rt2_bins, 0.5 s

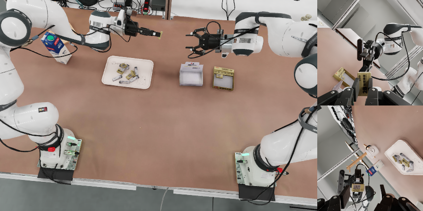R 542 -113 267, 18 94 -29, -63 -12 -77, 59. L 551 47 291, -13 -99 -5, -71 6 70, 19. Camera -210 -8 1085, 41 2 -91, 9 -100 2

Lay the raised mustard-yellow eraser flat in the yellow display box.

0 133 162 140 166 137 122 83 131 124 133 118 131 131 253
